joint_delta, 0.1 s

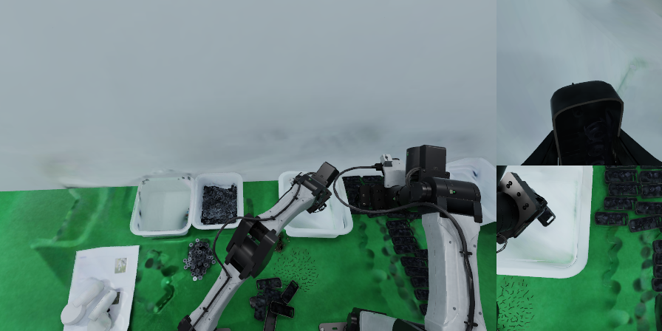R joints -13 76 99 -84 -6 -10, 274 -273 307, 49 1 -87, -1 -100 -1, 98. L joints -46 139 127 -49 -2 -79, 414 -188 78, 36 -32 -88, 46 -76 46, 33. Camera -55 77 884, 62 -2 -78, -4 -100 -1

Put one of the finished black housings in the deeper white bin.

L498562521528519488467
